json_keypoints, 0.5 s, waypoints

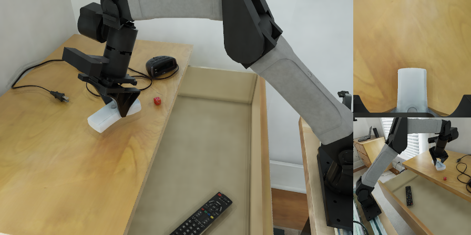R 503 -66 49, 23 38 -90, 89 -46 3, 47. Camera 224 441 476, 20 -75 -63, -97 -25 0
{"arm": {"points": [476.2, -111.1, 156.3, 473.7, -50.3, 47.6, 533.0, -80.8, 49.7]}}

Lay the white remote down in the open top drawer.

{"arm": {"points": [470.1, -110.4, 179.6, 490.8, -60.1, 72.2, 509.4, -69.6, 73.3]}}
